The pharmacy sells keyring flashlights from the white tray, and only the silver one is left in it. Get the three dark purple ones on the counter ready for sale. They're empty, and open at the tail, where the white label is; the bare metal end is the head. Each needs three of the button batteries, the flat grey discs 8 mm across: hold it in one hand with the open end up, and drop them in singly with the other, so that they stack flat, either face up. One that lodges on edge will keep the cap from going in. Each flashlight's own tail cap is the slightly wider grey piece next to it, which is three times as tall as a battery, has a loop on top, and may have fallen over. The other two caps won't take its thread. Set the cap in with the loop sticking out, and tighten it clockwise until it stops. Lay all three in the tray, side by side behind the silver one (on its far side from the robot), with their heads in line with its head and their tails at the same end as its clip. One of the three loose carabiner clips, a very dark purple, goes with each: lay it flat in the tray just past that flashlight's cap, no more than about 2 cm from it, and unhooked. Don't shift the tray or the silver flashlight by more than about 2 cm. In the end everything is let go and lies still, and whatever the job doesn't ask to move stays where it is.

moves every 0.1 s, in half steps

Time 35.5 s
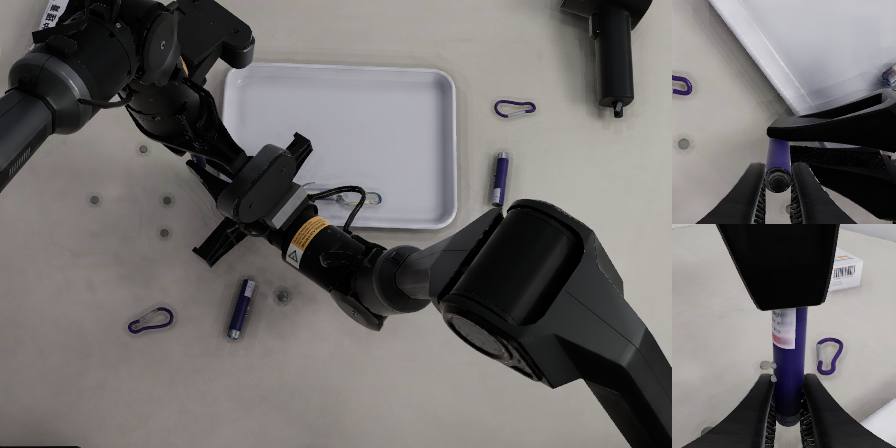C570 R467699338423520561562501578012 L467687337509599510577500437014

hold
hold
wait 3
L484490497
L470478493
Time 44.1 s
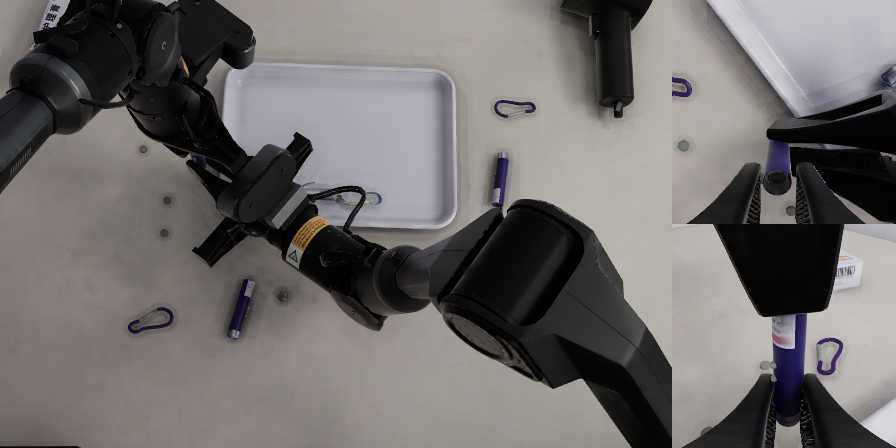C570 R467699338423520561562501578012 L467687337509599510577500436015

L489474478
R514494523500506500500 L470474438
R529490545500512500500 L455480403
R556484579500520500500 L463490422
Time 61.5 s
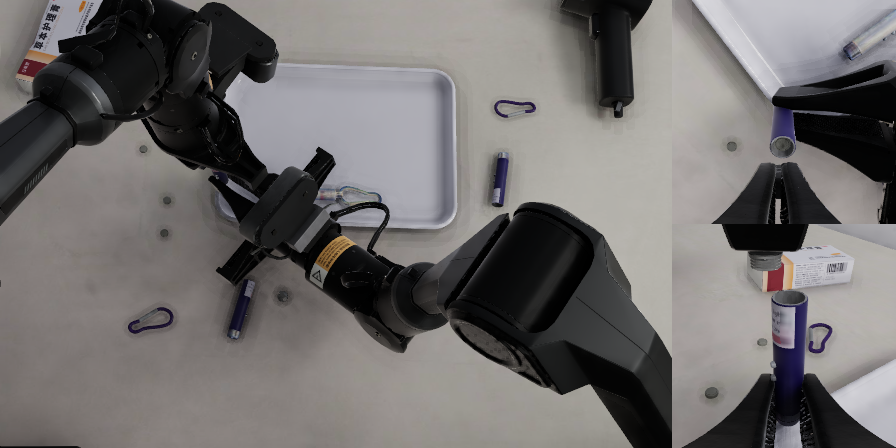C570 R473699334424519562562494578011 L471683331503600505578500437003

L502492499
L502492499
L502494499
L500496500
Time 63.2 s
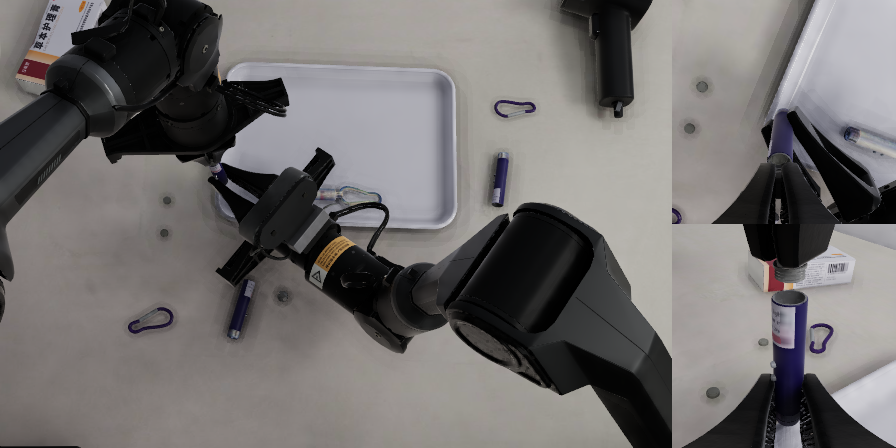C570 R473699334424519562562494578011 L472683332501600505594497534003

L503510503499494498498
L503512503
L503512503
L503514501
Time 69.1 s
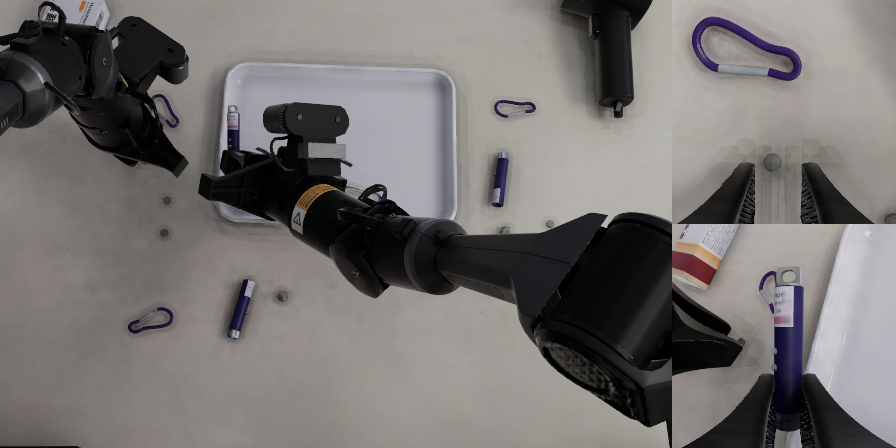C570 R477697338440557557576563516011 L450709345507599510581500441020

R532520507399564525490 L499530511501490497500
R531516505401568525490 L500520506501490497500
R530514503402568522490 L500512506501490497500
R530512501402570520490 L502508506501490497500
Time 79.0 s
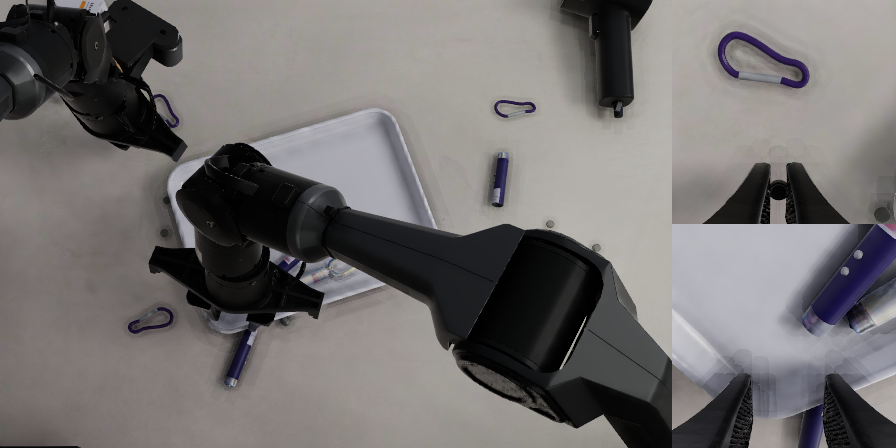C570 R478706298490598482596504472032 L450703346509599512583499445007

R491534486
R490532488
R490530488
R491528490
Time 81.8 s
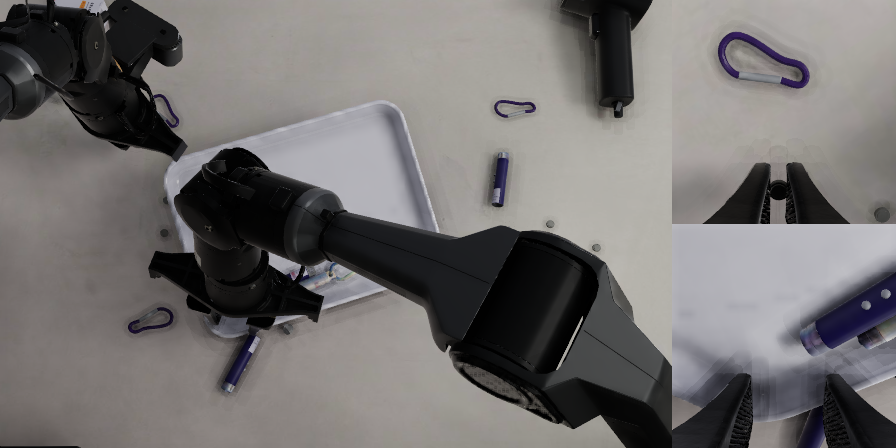C570 R478707297491598482596504473032 L450703346509599512583499445007

R498442501504498505500
R501428502505500509500
R519434528509492508500
R533434557514484510500
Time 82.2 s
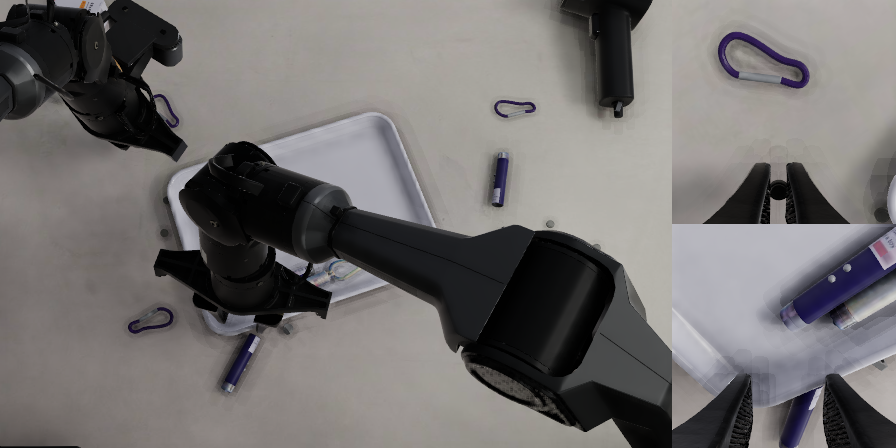C570 R481704298492598482597503475032 L450703346509599512583499445007

R554440586519474509500
R573450605521468506500
R586456607520464504506
R592458605520462502506
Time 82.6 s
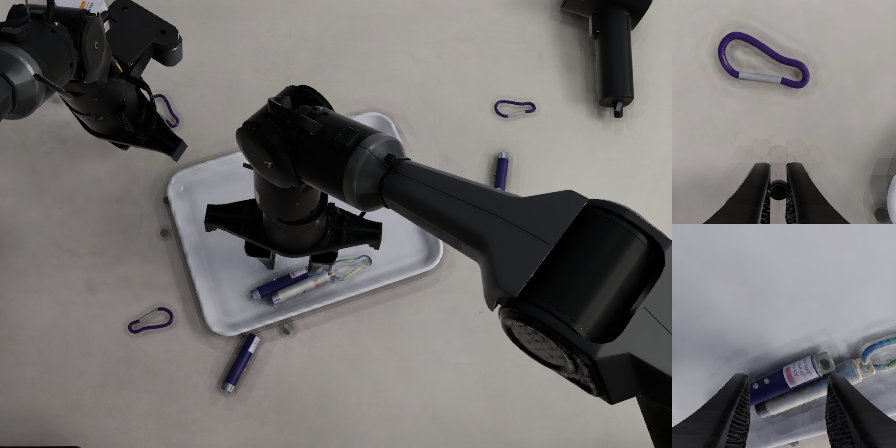C570 R494702313495599487600504491036 L450703346509599512583499445007

R596458598519460500506
R598456593519460500500
R604456585516458499500
R609458581516458499500
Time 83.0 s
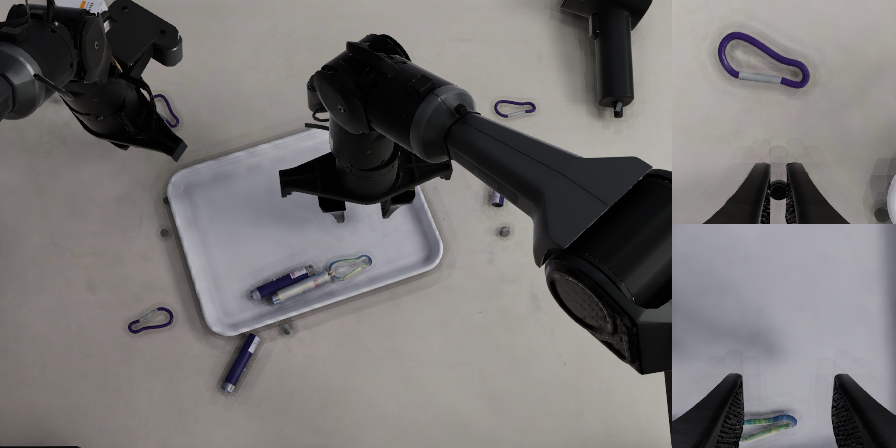C570 R513702326500600491599501513040 L450703346509599512583499445007

R597458570516462499500
R584458560515468500500
R545458544513480502500
R513458529512488505500
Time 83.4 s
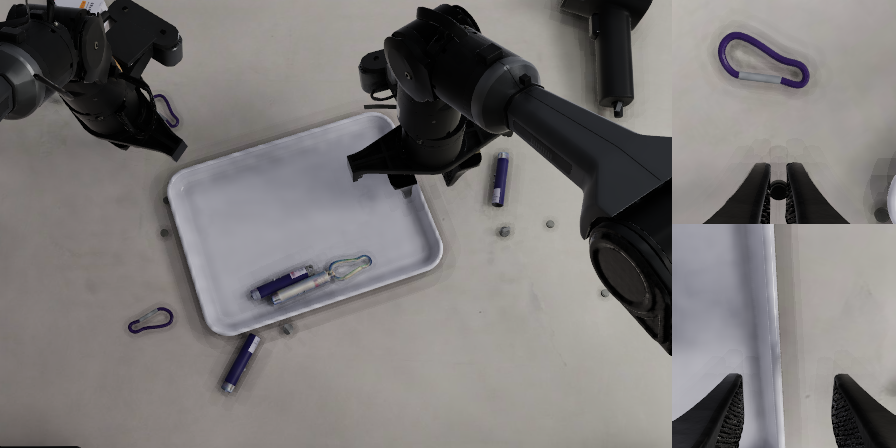C570 R527702333505600491596497528040 L450703346509599512583499445007

R494458521513494507500
R488458516513496508500
R488460516513498508500
R488460516511500509500
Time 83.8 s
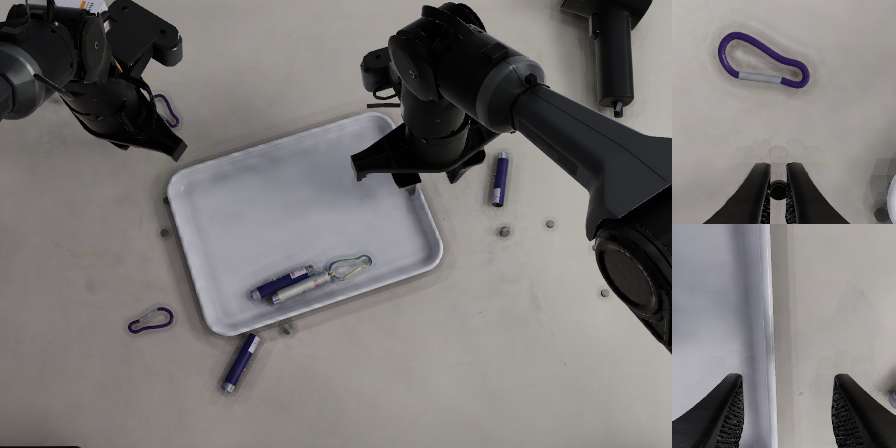C570 R528700333505600493595498530040 L450703346509599512583499445007

R488466516511500507500
R491478511508500504500
R492486509
R494492508
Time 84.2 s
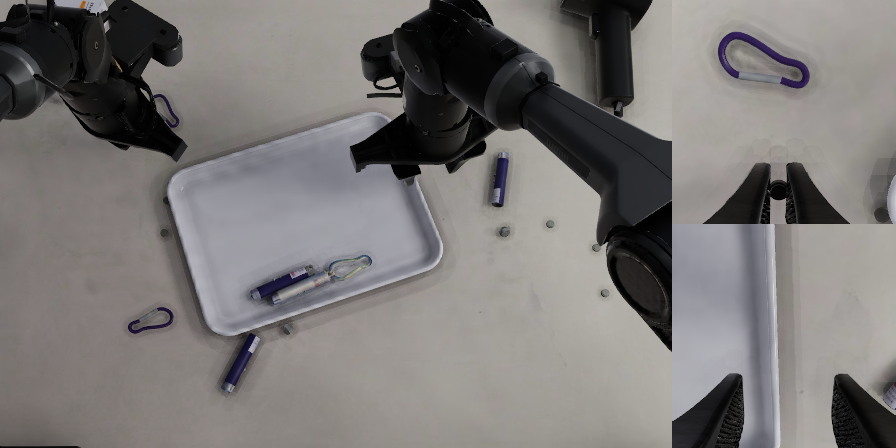C570 R527697334503600496595499530040 L450703346509599512583499445007

R495496504
hold
hold
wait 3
R496518499500498500495
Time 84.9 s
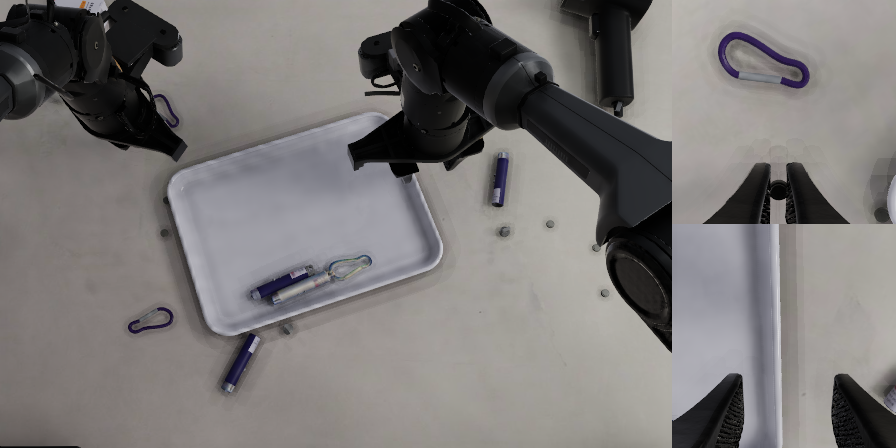C570 R526697335502600497595499530040 L450703346509599512583499445007

R489534499500496500495
R491542497498496501495
R496550493495496497495
R503552489494498495495
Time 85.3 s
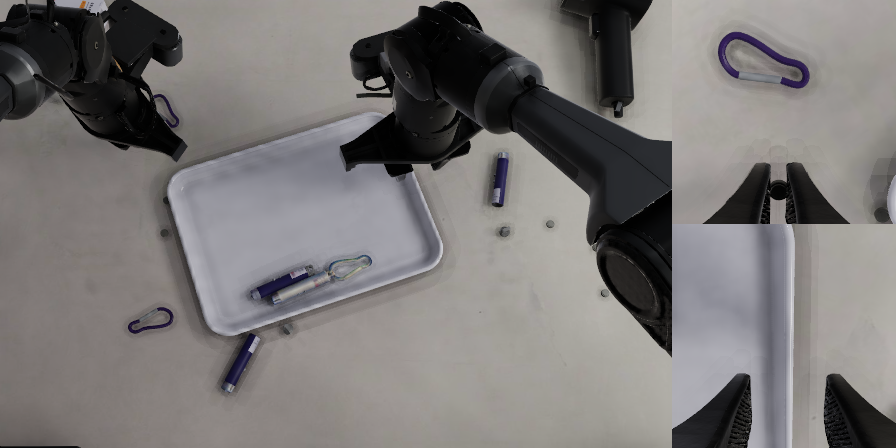C570 R524700336501600499595500531032 L450703346509599512583499445007

R504550486495498497495
R505546488495498497500
R507544489495500497500
R507536487494500495500
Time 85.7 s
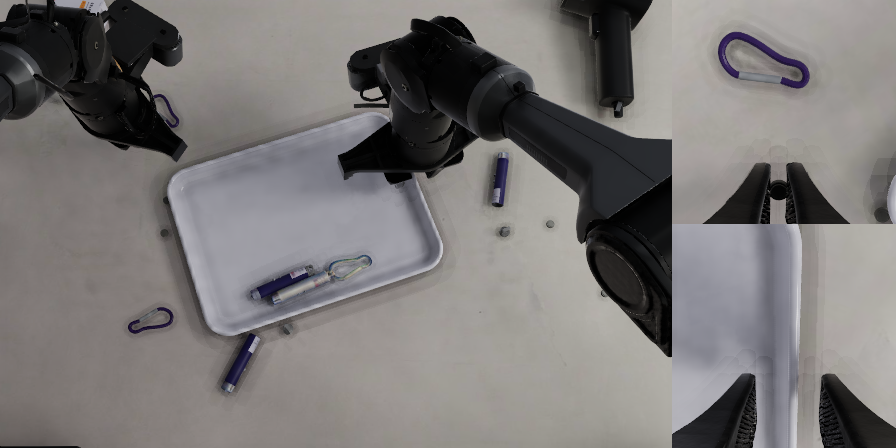C570 R524704336500600500595500532029 L450703346509599512583499445007

R508528487494500495500
R508522487492500496495
R508520487493498498495
R508520487495498497495
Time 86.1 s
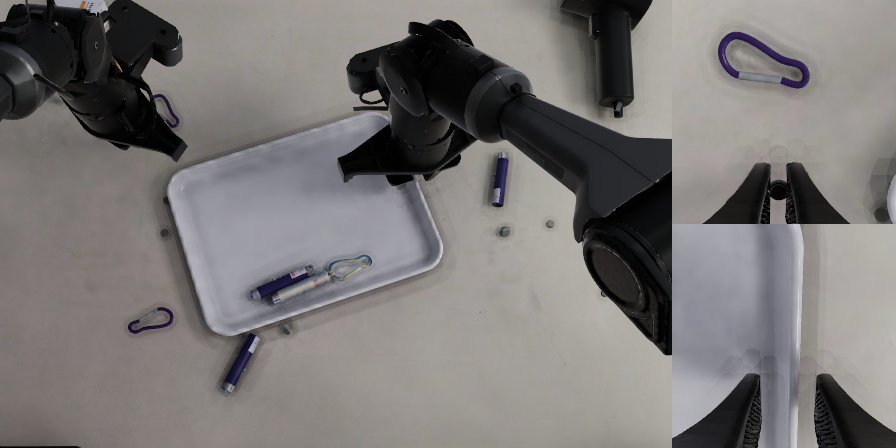C570 R524706336501600500595499532025 L450703346509599512583499445007

R508518487495500497495
R507516489495500497495
R505510494496500499495
R501504497497500499495
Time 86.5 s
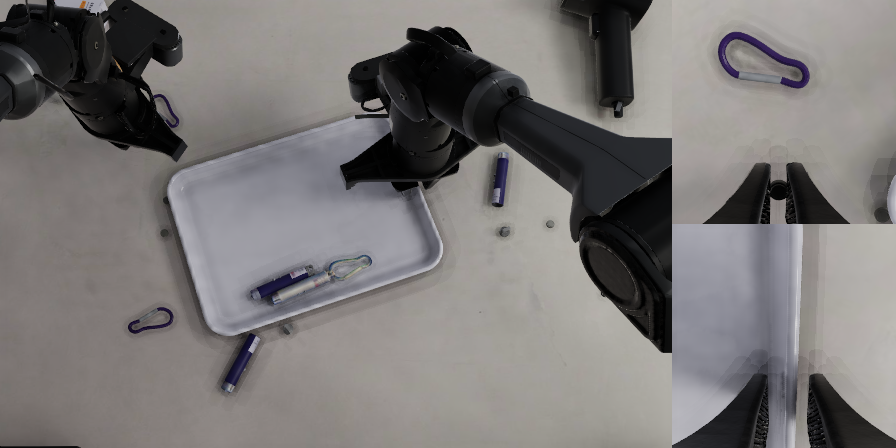C570 R524708335502600498595499532017 L450703346509599512583499445007

hold
hold
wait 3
R501500502500500500495
R500500500500500500495
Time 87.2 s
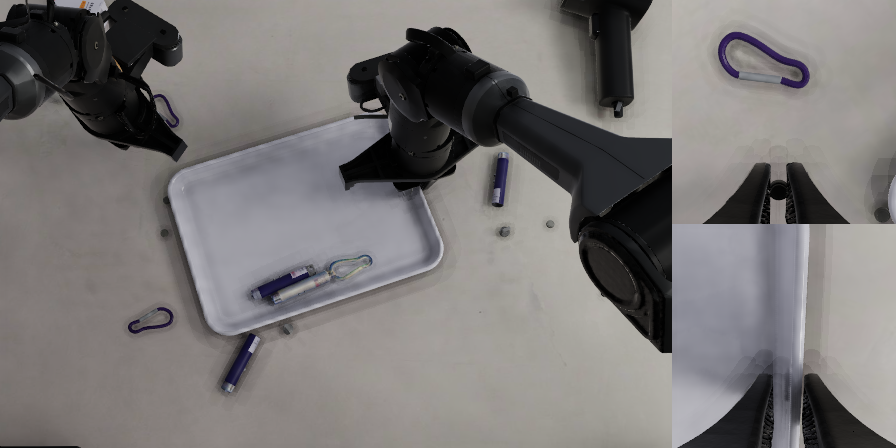C570 R524708335502600498595499532013 L450703346508599512583499445007

R500500500500500500495
R500500500500500500495
R500500500500500500495
R500500500500500500495
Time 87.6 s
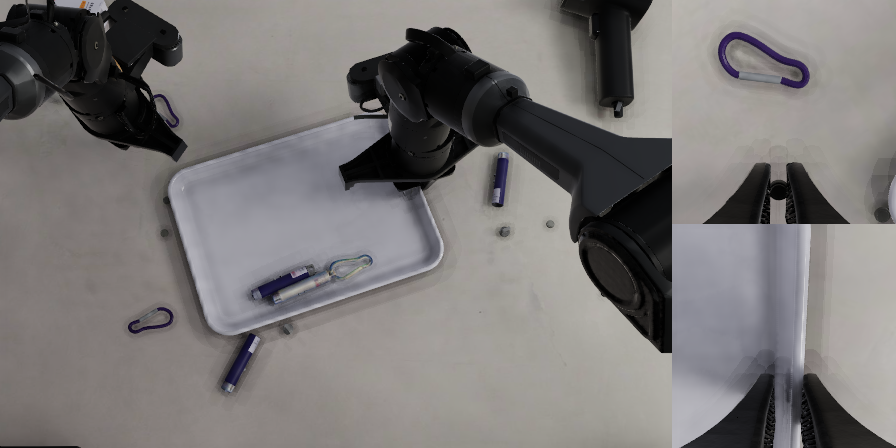C570 R524708335502600498595499532012 L450703346508599512583499445007

R500500500500500500507
hold
hold
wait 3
R506500506500506500504
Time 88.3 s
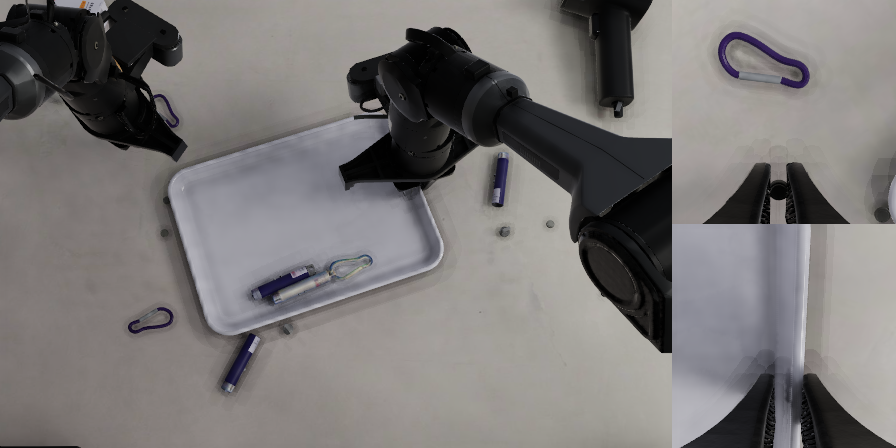C570 R524708335502600498595499532012 L450703346508599512583499445007

R513500515500512500500
R517500520500518500500
R522500524500522500500
R525500526500524500500
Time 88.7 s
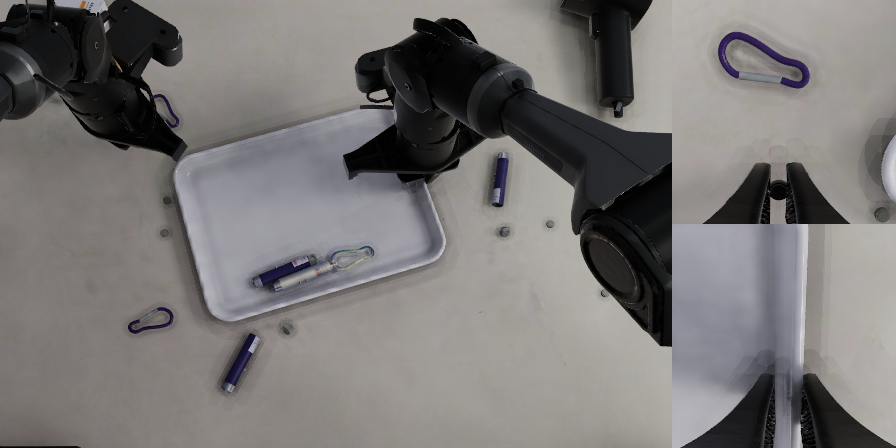C570 R526708337501600498596499527012 L450703346508599512583499445007

R525500526500524500500
R524500524500524500500
R524502522500526500500
R524502522500526500500
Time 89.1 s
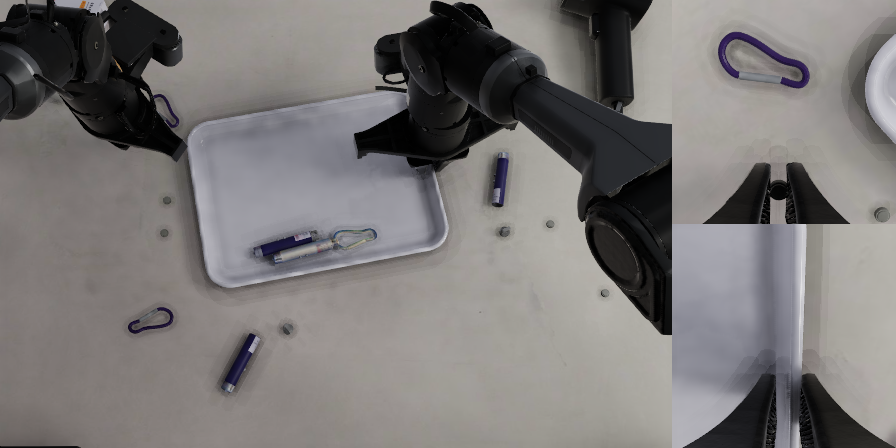C570 R529707341501600498599499517011 L450703346508599512583499445007

R524502524499526498500
R526502523499524498500
R526502523497524499500
R528502523497524499500
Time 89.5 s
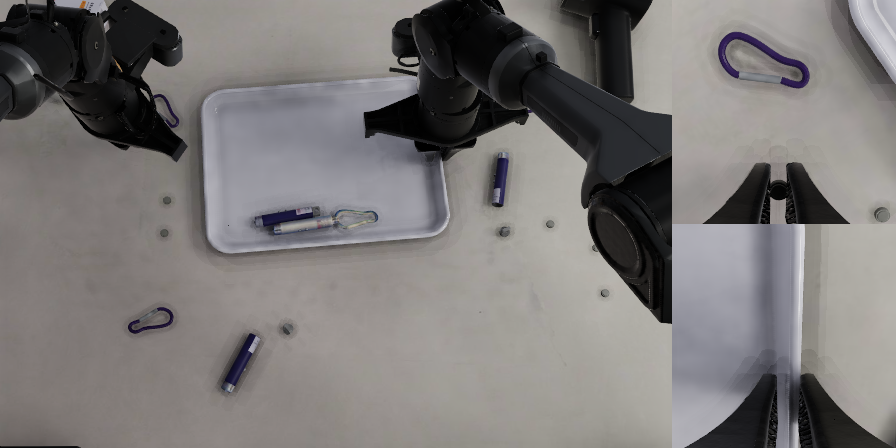C570 R531707344501600498600499508010 L450703346508599512583499445007

R528504523497524499504
R521504514500518500500
R514504506500512500500
R509504501499508498500
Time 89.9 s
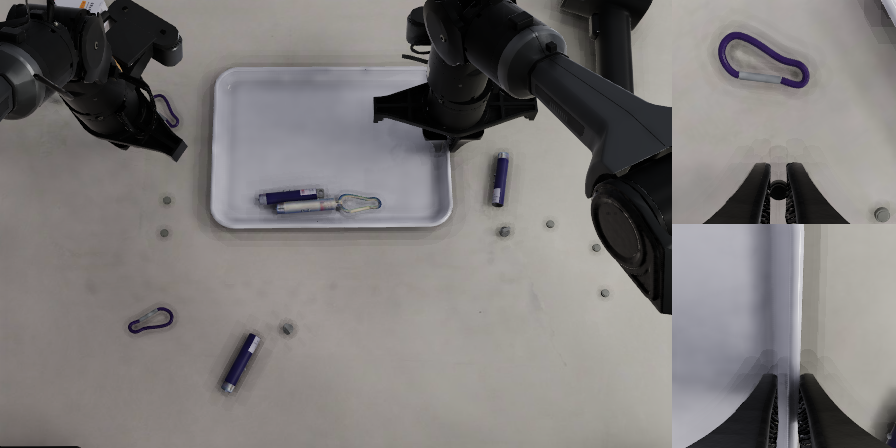C570 R533707346501600498600499500009 L450703346508599512583499445007

R508504500497508499500
R508504500497508499500
R507504502500506500500
R506504500
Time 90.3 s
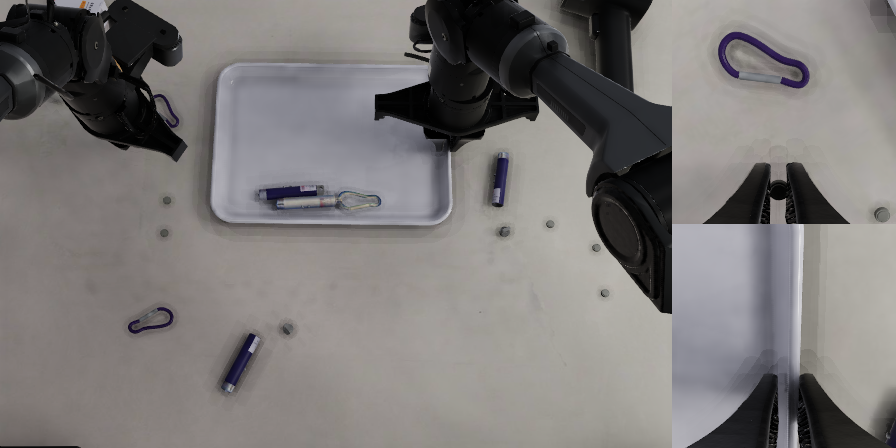C570 R534707347501600498600499498009 L450703346508599512583499445007

R504504499
R504504499
R503504497
R503504497
R503504497
R503504497
R503504497
R501502497
hold
R501504497
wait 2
R501502497497500499514
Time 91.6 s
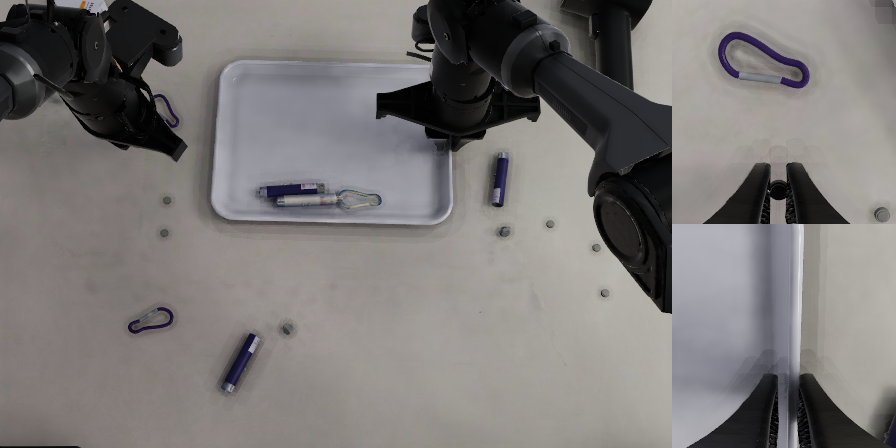C570 R534707347501600498600499496009 L450703346508599512583499445007

R501502497497500499505
hold
R496500499
R496500501
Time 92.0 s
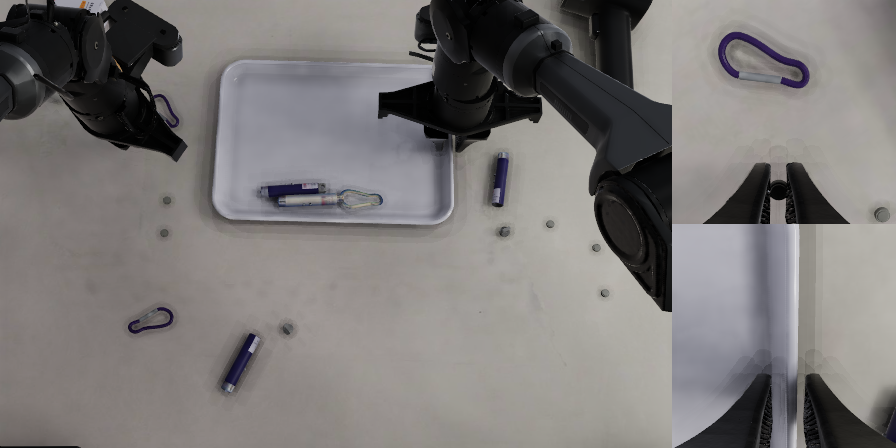C570 R535707347501600497600499495015 L450703346508599512583499445007

hold
hold
R496500501500498500513
R498500501500498500513
R496498501502498499508
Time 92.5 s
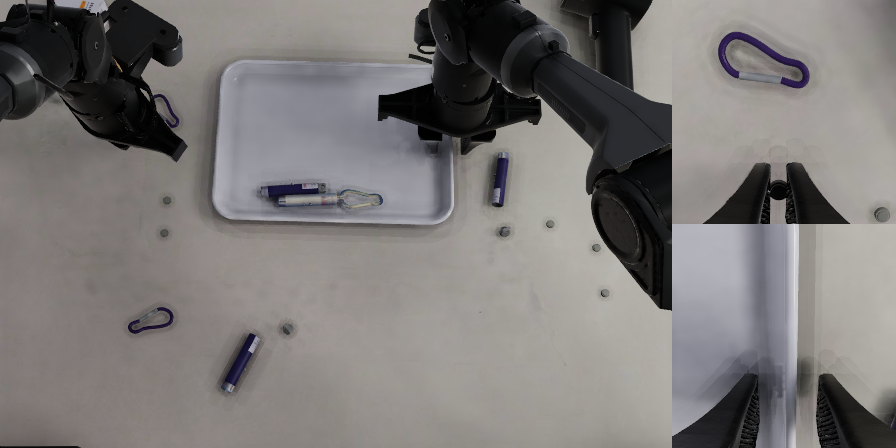C570 R535708347501600496600499495027 L450703346508599512583499445007

R496494501
R497494503
R499494503
R499474503
R499456503
R494434502505498503500
R489412504510496505500
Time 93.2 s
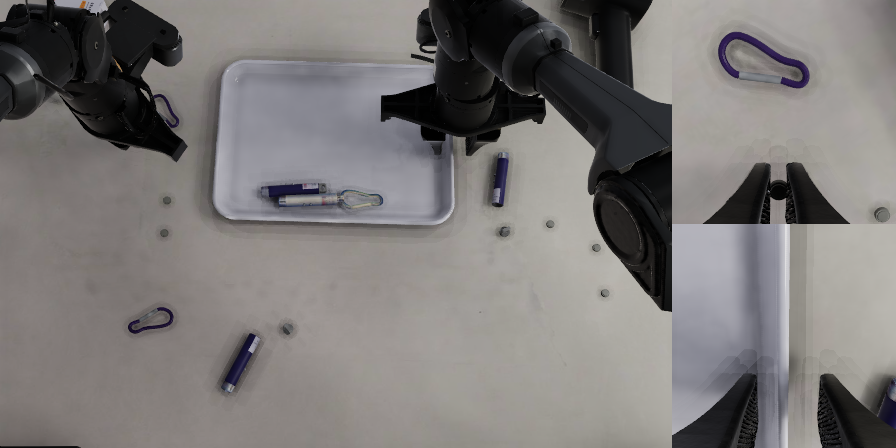C570 R536705345503600495600497496028 L450703346508599512583499445007

R454420508515464508500
R423436507515432508500
R388458497514400506500
R369470489514384506500
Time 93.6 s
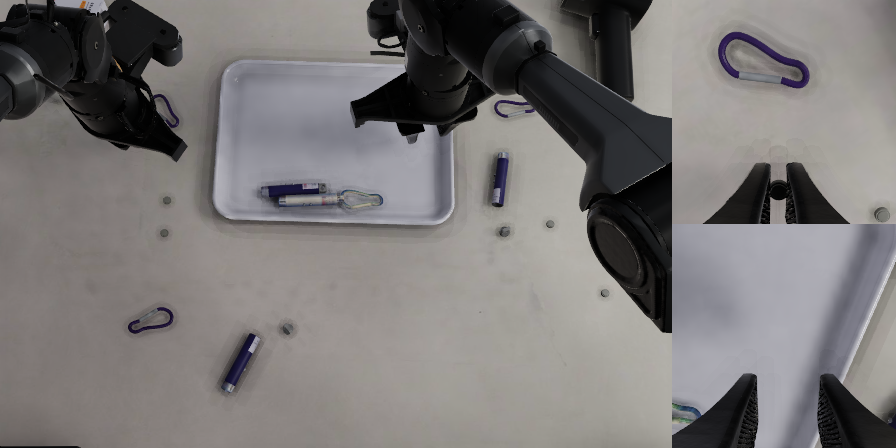C570 R524698346500600501595500532028 L450703346508599512583499445007

R361482479514376504500 L483496485
R359488473513374502500 L464492472
R360488467515374502500 L444490457
R358486463516376503500 L434492449
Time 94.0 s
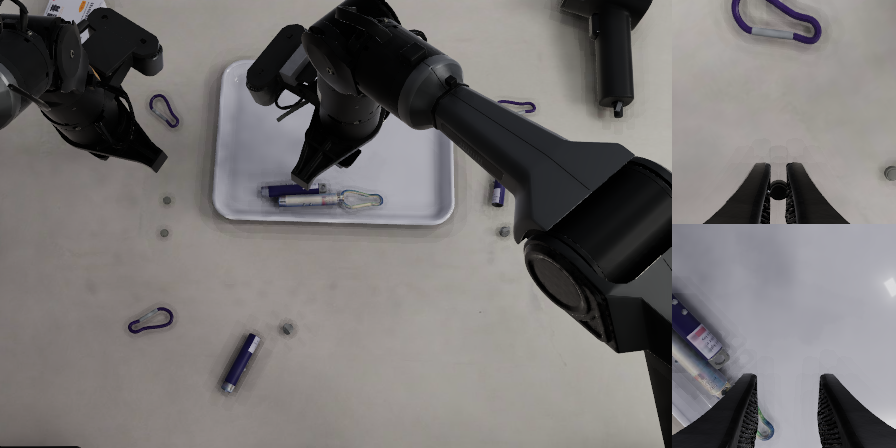C570 R503699341497600504551498586028 L444701341508599511583499445007

R369484457516384503495 L433490448
R379482456516394503495 L434490449
R413492469511424503500 L439490454
R442504481507450502500 L444490457
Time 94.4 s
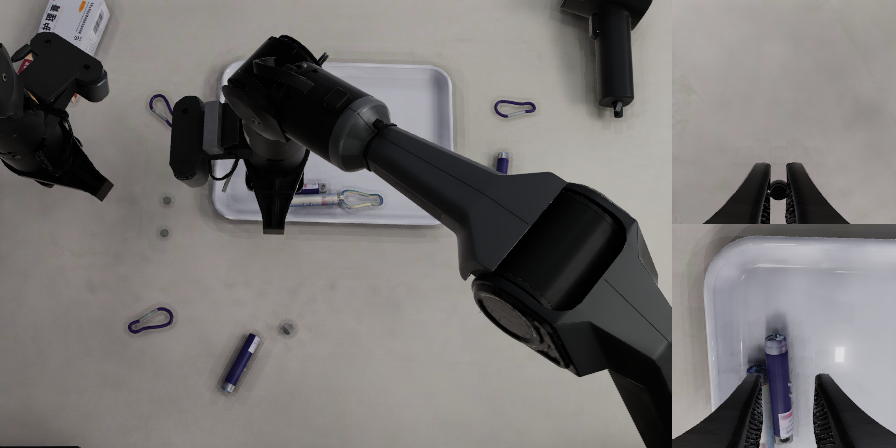C570 R486701333494600506499494600023 L433698333508599510583499444007

R468502493503476501500 L466496473
R482492502503490503500 L485500486
R487482504504498505500 L498504494
R487478506504500507500 L503504495
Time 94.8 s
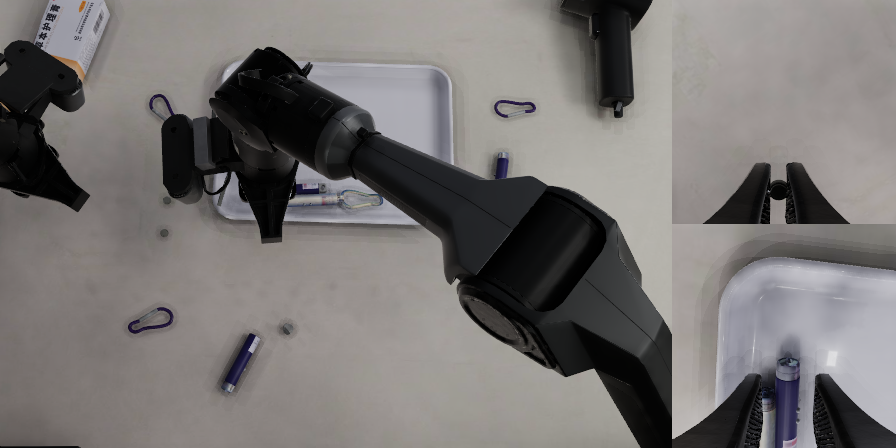C570 R485703332495600505492494600023 L429697331508599511583500444007

R489478506504500507500 L503504497
R489478506504500505500 L503506497
R489480506504500505500 L504504499
R491482505504500505500
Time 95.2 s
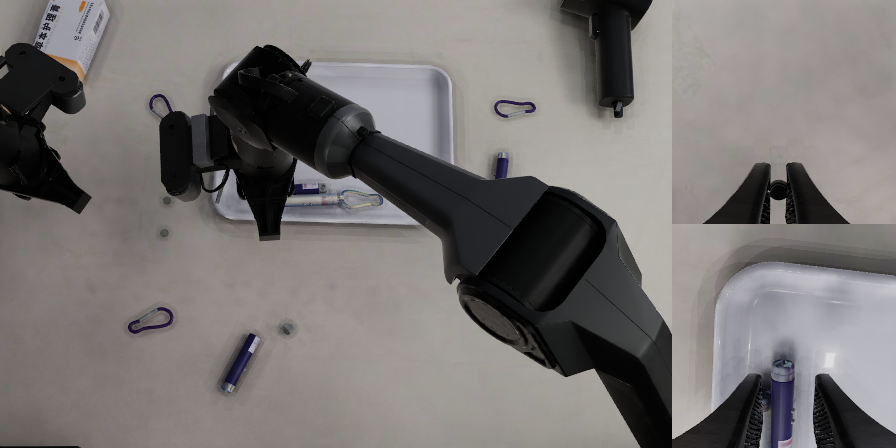C570 R484702333494600506492494600023 L429698331509599511583499445007

R494486502
R496490499
R497496499
hold
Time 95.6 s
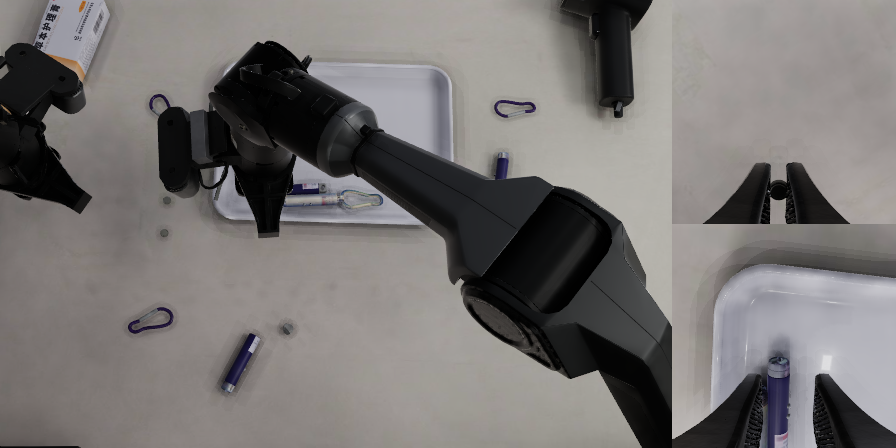C570 R484700333493600507493493599023 L429698331509599511583499445007

hold
hold
hold
hold
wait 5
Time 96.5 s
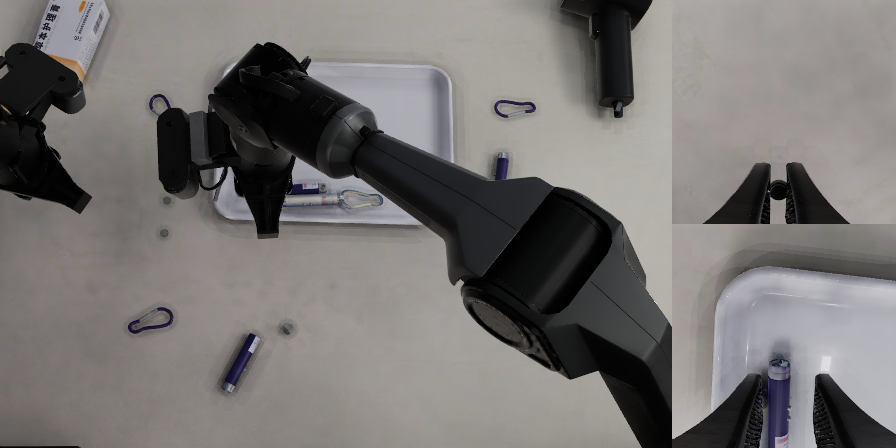C570 R484701333493600507492492599023 L429698331509599511583499445007

hold
R500516500497500497500
R502534499494502495500
R502542499494502494500
R502546499494502494500
R501538502494502495500
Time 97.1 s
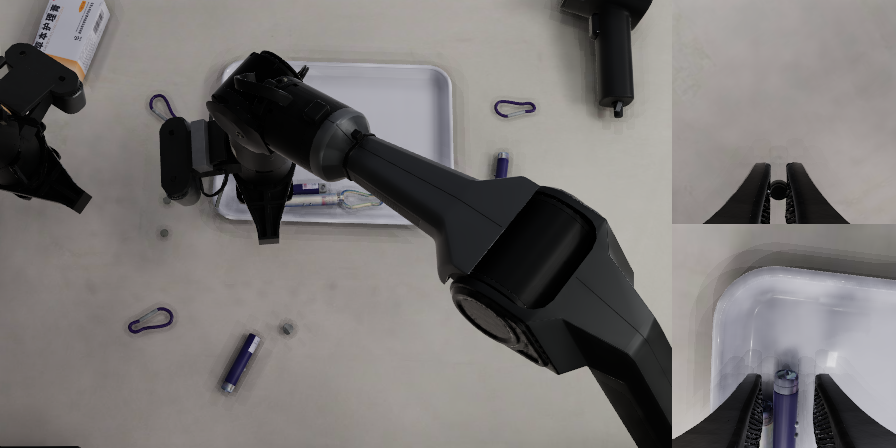C570 R484706333496600505492495600023 L429698331509599511583499445007

R501528504496502495500
R499524504
R501522502
R503518501
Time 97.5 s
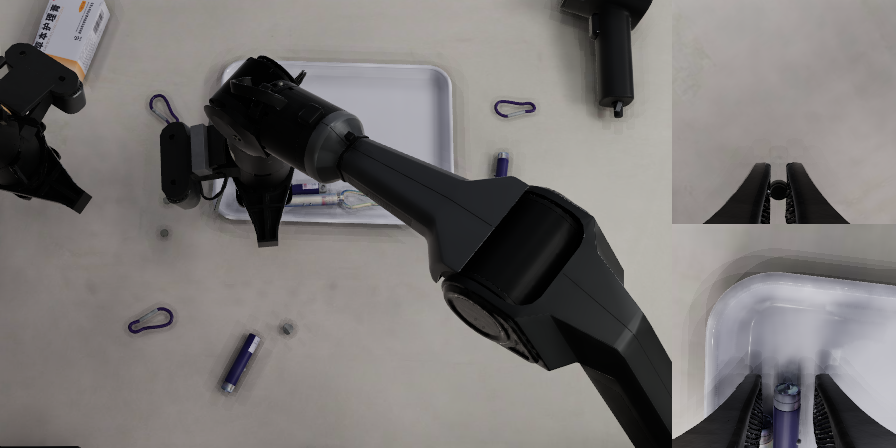C570 R484708333497600504492496600023 L429698331509599511583499445007

R501514502
R501512502
R501512502
R501510502
R501512502
R501510502
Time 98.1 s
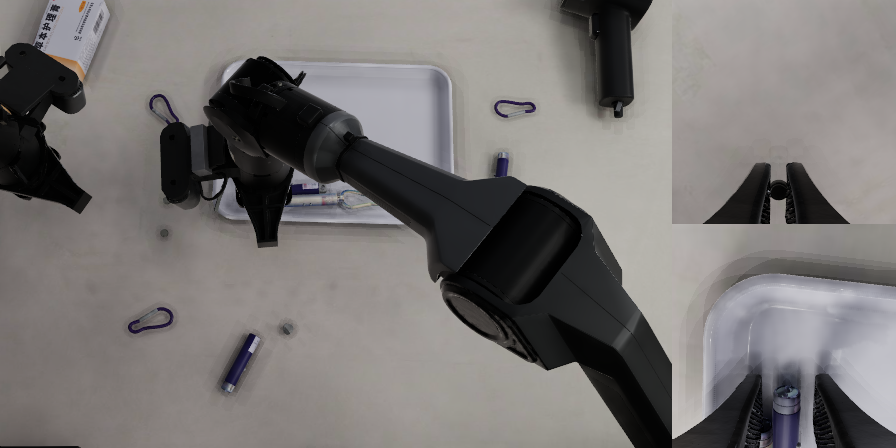C570 R484709333497600504493496600023 L429698331509599511583499445007

R501508502
R502508499
R504506499
R504506499
R503504497
R503504497
R503504497
R503504497
R501504497
R501504497
R501502497
R501502497
R502502499
R502502499498500501495
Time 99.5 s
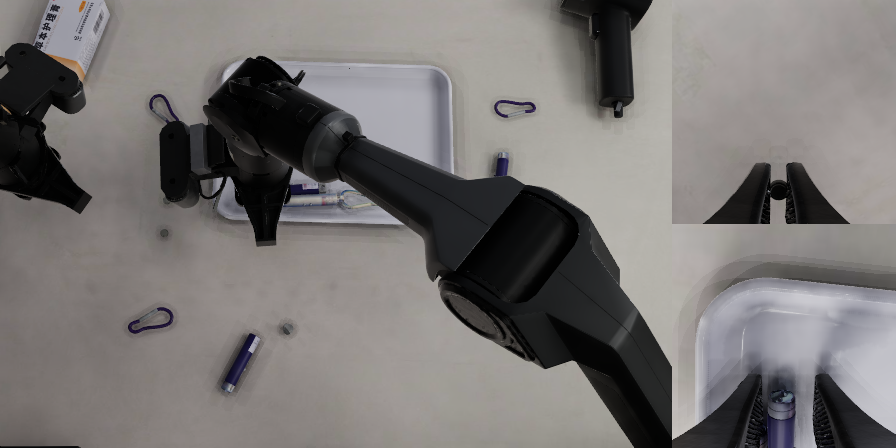C570 R484709333497600504493496600022 L429698331509599511583499445007

R502502499498500501495
R500502500500500500491
R500500500500500500491
R501500502500500500493
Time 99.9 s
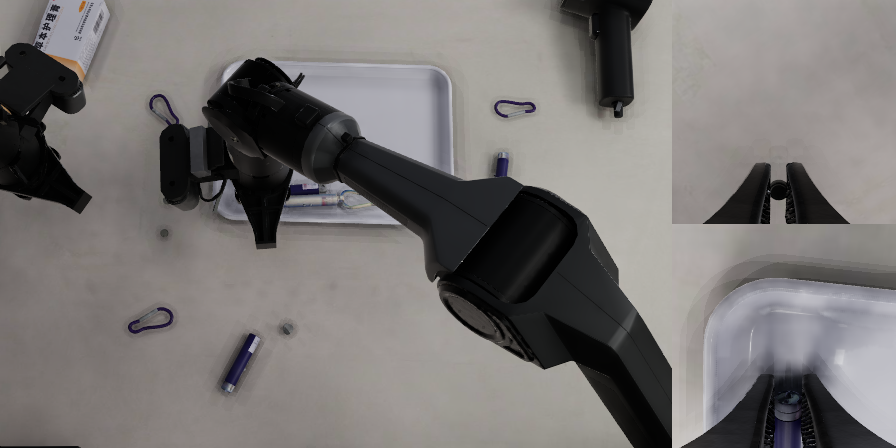C570 R484710332497600503493497600012 L429698331509599511583499445007

R499500504500500500494
R499500503500500500495
R498500501500500500495
R498500501501500502506
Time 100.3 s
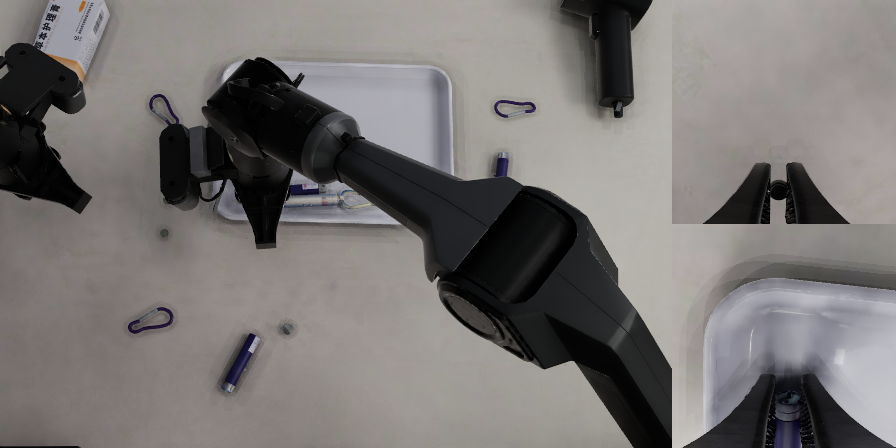C570 R484710332497600503493497600011 L429698331509599511583499445007

hold
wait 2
R500498508
R501496516
R503496522503500501500
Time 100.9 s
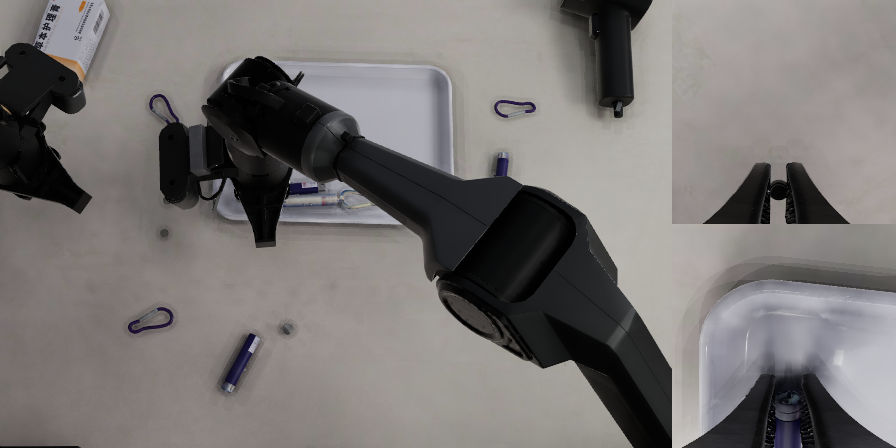C570 R483710333497600503493497600011 L429698331509599511583499445007

R506494525
R513496521503504501500
R518496517500506500500
R524496516500508500500
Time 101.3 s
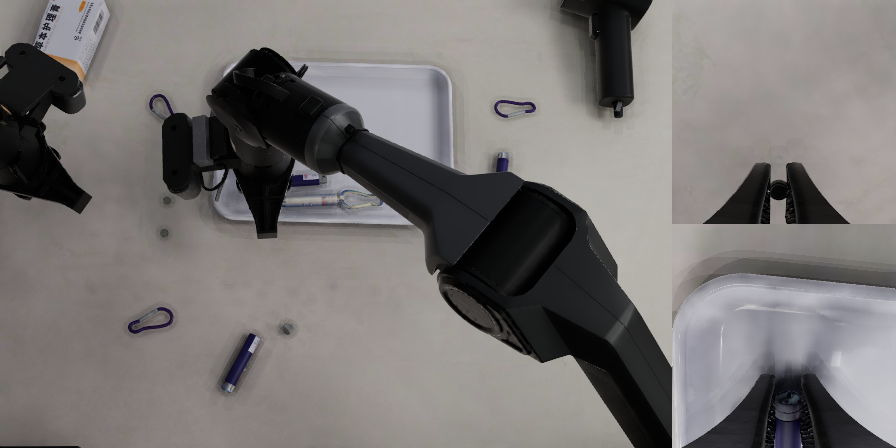C570 R484710335496600504494496600011 L429698331509599511583499445007

R528496514499510498500
R526498511497510499500
R525502507497510497500
R523502505499508496500
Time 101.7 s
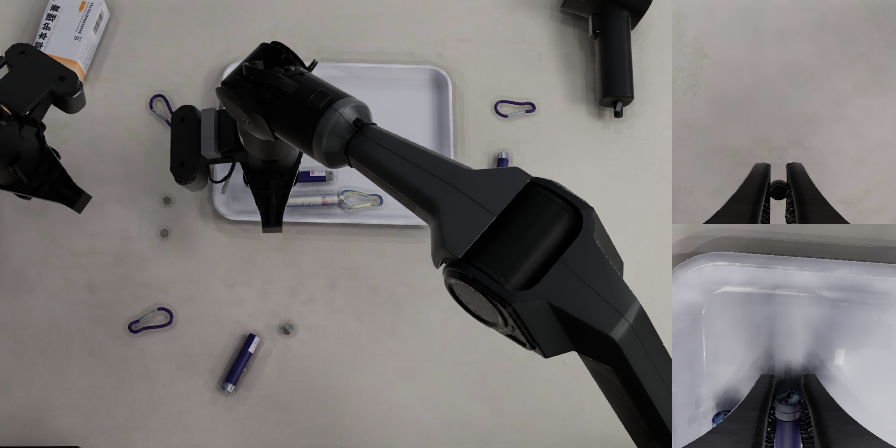C570 R486710337496600504497496600011 L429698331509599511583499445007

R518500503499506498500
R518502503
R518502503
R518500503
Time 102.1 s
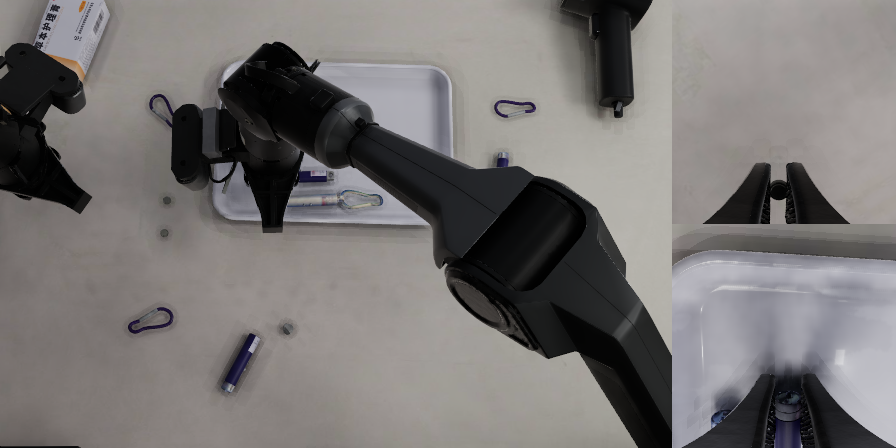C570 R486710337495600504498496600011 L429698331509599511583499445007

R518502503
R515502502
R511500501
R508500500
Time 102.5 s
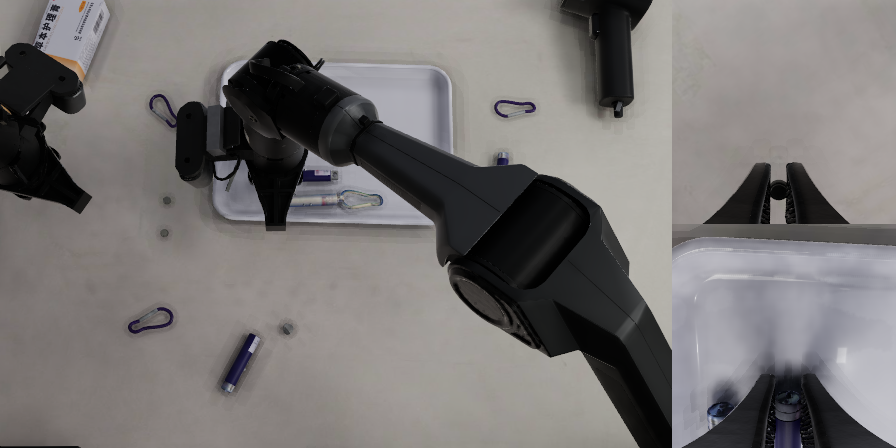C570 R487710337496600504499496600011 L429698331509599511583499445007

R508500500
R506500500
R504500499
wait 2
R506500500
R510500499
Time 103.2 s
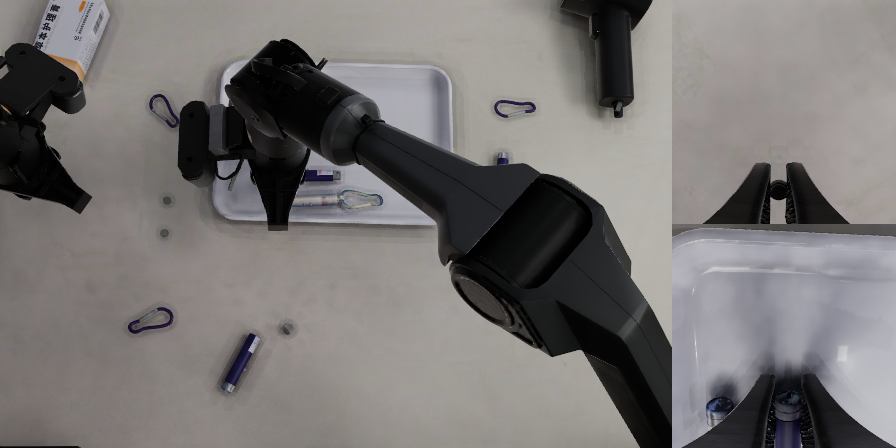C570 R488710337496600504500496600011 L429698331509599511583499445007

R506500500499500498514
R502500499500498500510
R497500499500498500505
R494500495
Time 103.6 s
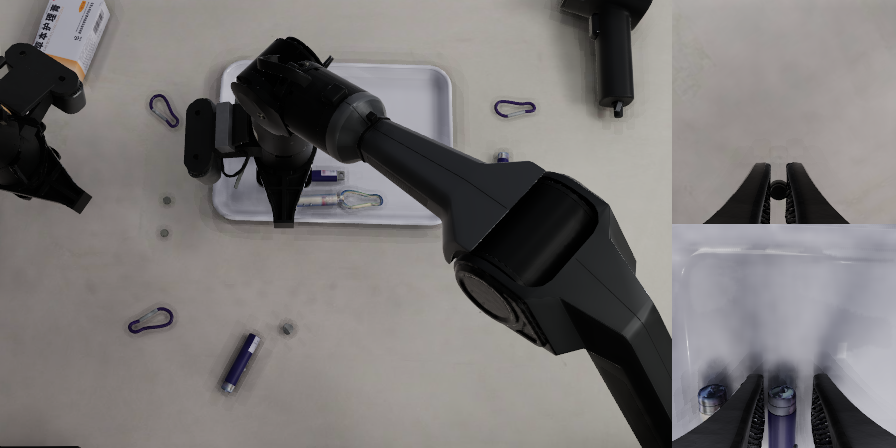C570 R489710338497600504500496600022 L429698331509599511583499445007

R494500495
R494500495
R494480495
R494462495501498504500
R494438494504498507500
R489412497510498512500
R471416474505528517500
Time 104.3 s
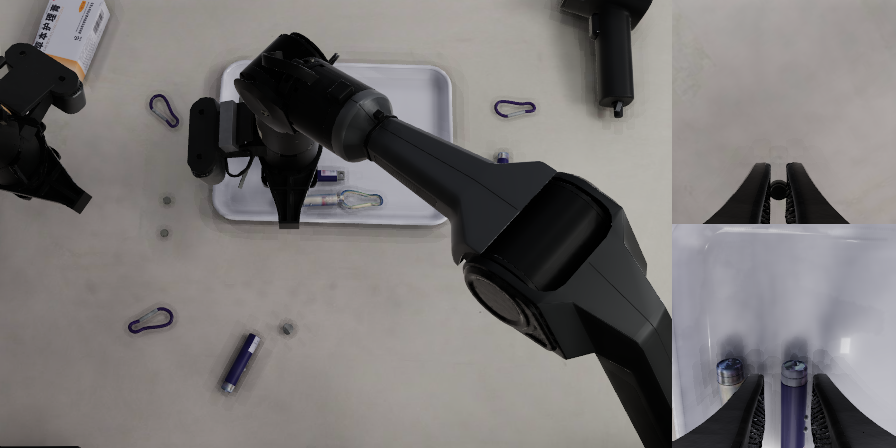C570 R491705337497600504502496600021 L429698331509599511583499445007

R455432451498556520500
R444460415486590517500
R436476388479608515500
R438482375474620512506
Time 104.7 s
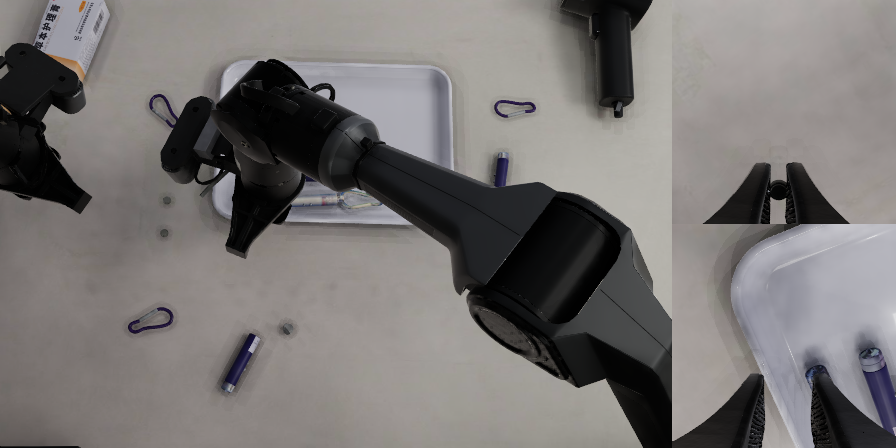C570 R485702324496600500547502588022 L429698331509599511583499445007

R443482371473624508506
R450480375474624504506
R455480378475624500500
R462480378475624495500
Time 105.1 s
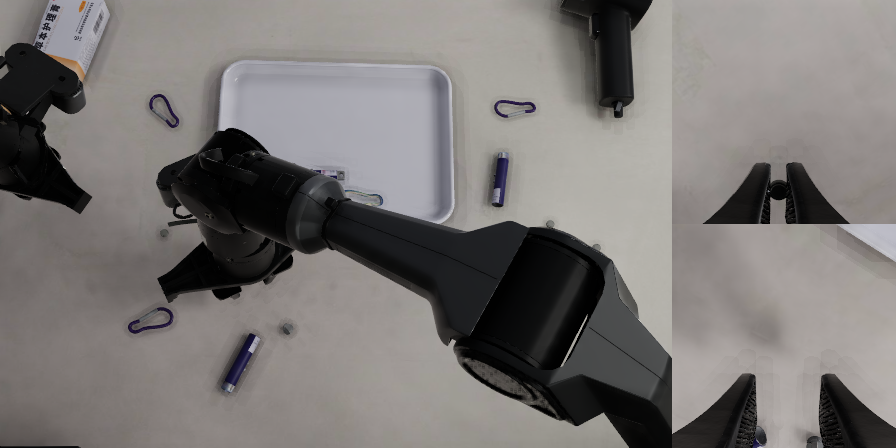C570 R480704304496599491593507537029 L429698331509599511583499445007

R468480378476624491500
R473482389478618490505
R476482398480610490505
R478498429488578495500
